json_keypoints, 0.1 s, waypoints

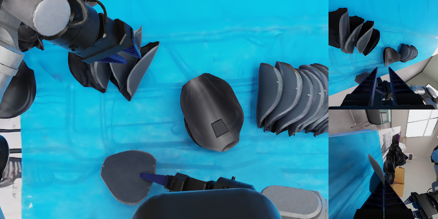R 195 52 130, 27 90 -35, 10 34 94, 3. L 435 62 216, -4 -49 -87, 14 -86 48, 34. Camera 146 13 1132, 19 -1 -98, -7 -100 0
{"right": {"points": [162.6, -55.9, 172.6, 193.3, 47.8, 119.5, 195.7, 55.7, 141.3]}, "left": {"points": [439.9, 120.9, 320.3, 439.0, 38.3, 229.2, 431.6, 85.1, 202.9]}}

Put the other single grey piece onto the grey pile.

{"right": {"points": [161.2, -54.6, 179.2, 191.7, 50.5, 129.1, 193.6, 57.0, 147.9]}, "left": {"points": [444.1, 124.5, 330.2, 443.9, 41.3, 239.4, 436.3, 89.0, 212.6]}}
